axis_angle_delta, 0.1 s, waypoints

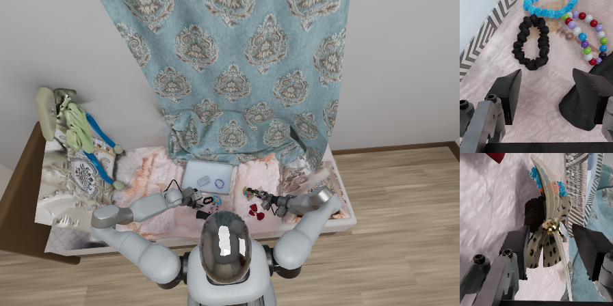R 475 -200 37, 53 75 -41, 23 34 91, 41. L 427 147 66, 18 -43 -89, -92 -39 0, 51. Camera -99 -12 1493, 53 -3 -85, -8 -100 -1

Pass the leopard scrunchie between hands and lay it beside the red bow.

right position: 0.0 0.1 0.0; rotation: 0.83 -0.22 0.51 0.7; gripper: 4.2
left position: -0.1 0.0 -0.1; rotation: -0.07 -0.27 -0.96 0.4; gripper: 5.0
